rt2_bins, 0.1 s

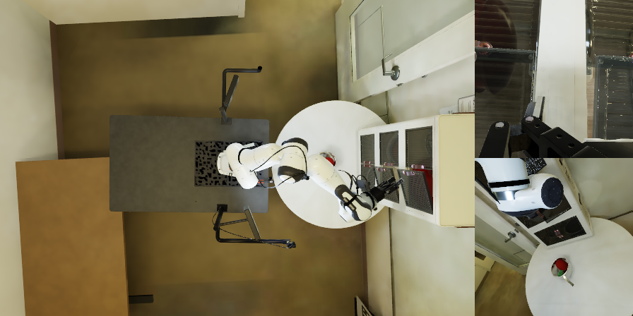R 800 -55 570, 79 61 5, -8 2 100, 89. Camera -9 73 2016, -1 -2 -100, 100 1 -1

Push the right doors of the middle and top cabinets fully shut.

0 129 127 130 128 127 127 1
